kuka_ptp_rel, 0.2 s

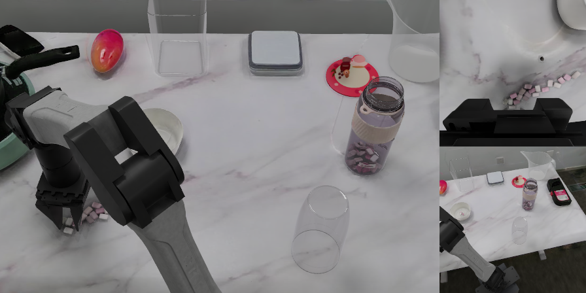R joints 25 120 90 -60 2 51, 318 182 23, 0 -3 -100, -43 -90 2, 30. Camera -285 103 941, 59 -19 -79, -31 -95 0

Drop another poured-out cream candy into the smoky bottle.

PTP_REL {A1 0.15, A2 0.62, A3 -0.86, A4 1.21, A5 -0.10, A6 0.50}
